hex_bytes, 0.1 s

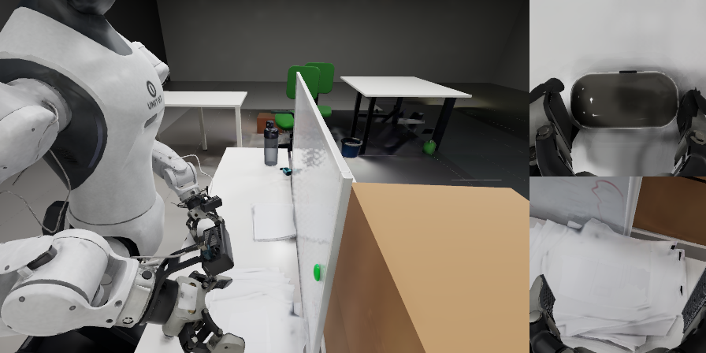R -44 394 243, 81 56 17, 23 -3 -97, 120. L -195 628 683, 47 72 -51, -73 -1 -68, 95. Camera 646, 0 49 87, 100 0 0

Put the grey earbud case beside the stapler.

8008008008008008000008008008008008008005F7
